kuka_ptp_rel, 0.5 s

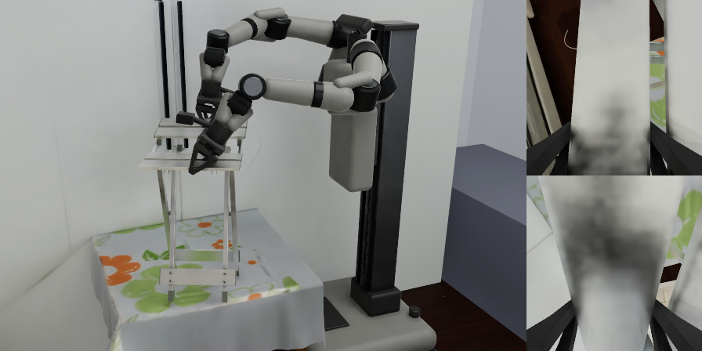R joints -105 6 -84 -56 10 -27 -84, 486 38 461, 8 -18 -98, 38 91 -14, 55. L joints -59 53 -35 -85 62 61 -11, 593 291 422, 56 -18 -81, -36 -93 -4, 56. Camera 935 1688 919, -33 -88 -34, -94 35 0

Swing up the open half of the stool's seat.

R: PTP_REL {A1 -1.52, A2 -0.20, A3 -3.87, A4 -0.52, A5 2.20, A6 0.57, A7 2.99}
R: GRIP(14.1)
L: PTP_REL {A1 1.48, A2 1.06, A3 -0.12, A4 -5.58, A5 6.84, A6 -0.57, A7 8.44}
L: GRIP(14.4)
